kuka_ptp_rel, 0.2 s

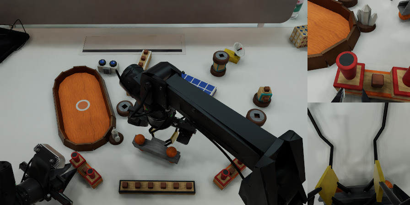R joints 42 133 127 -77 12 65, 384 -12 82, 21 -9 -97, -42 -91 -1, 87. L joints 6 79 13 31 35 24, 298 228 32, 70 -52 -49, -59 -80 0, 20. Camera -1 3 698, 61 1 -79, 0 -100 -2

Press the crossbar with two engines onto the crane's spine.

R: PTP_REL {A1 0.04, A2 0.11, A3 -0.85, A4 0.79, A5 0.30, A6 -0.05}
R: GRIP(87.6)
L: GRIP(18.7)
